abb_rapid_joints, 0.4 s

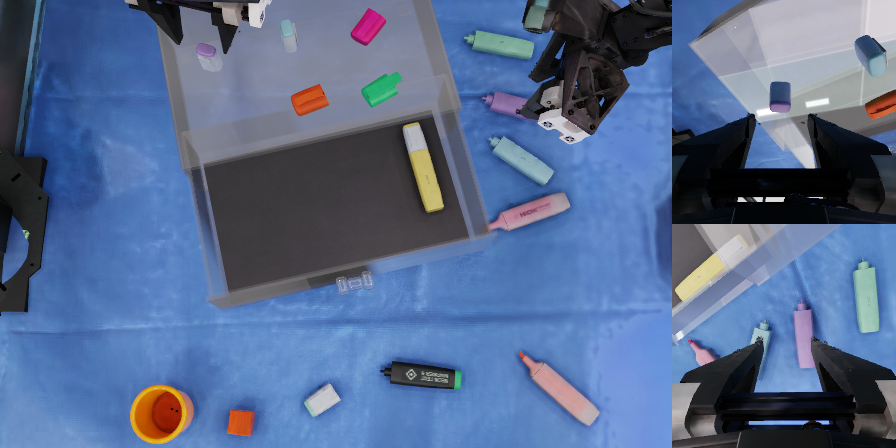R joints -39 -8 52 28 27 -40, 156 -193 84, 7 45 -89, 94 -33 -10, 43. L joints 37 7 12 -8 80 -37, 188 168 151, -19 6 -98, -24 -97 -1, 47. Camera -166 1 782, 23 3 -97, 1 -100 -3
T_ROB_R: MoveAbsJ [-39.4,-8.1,51.7,28.0,27.0,-40.3], vmax, fine, tool0;
T_ROB_R: g_MoveTo 42.5;
T_ROB_L: MoveAbsJ [37.1,7.3,11.6,-8.1,79.7,-36.7], vmax, fine, tool0;
T_ROB_L: g_MoveTo 47.2;

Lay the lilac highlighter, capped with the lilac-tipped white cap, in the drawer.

T_ROB_R: MoveAbsJ [-41.5,-3.5,54.6,34.7,20.9,-53.6], vmax, fine, tool0;
T_ROB_R: g_MoveTo 47.8;
T_ROB_L: g_MoveTo 48.3;
